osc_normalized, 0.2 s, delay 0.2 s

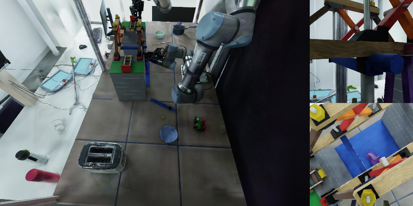R 548 77 578, 0 0 -100, -47 -88 0, 42. L 539 81 284, 90 -44 2, -44 -90 0, 31. Camera 384 1118 1019, 2 -57 -82, -100 -5 1

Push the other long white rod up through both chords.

[0.001, 0.004, 0.011, 0.000, 0.000, 0.000, 0.05, -0.003, 0.000, -0.007, 0.000, 0.000, 0.000, 0.27]
